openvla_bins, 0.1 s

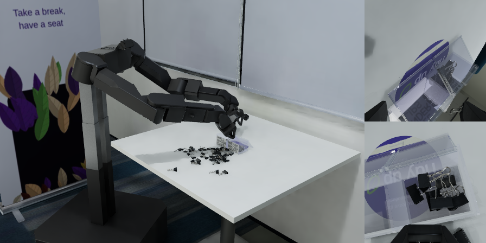R 242 68 1893, 44 62 65, 41 51 -76, 23. L 293 30 2087, 13 81 -57, 50 -56 -67, 60. Camera 802, 0 -94 -34

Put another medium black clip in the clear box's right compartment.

128 128 128 128 128 128 49 128 128 128 128 128 128 154
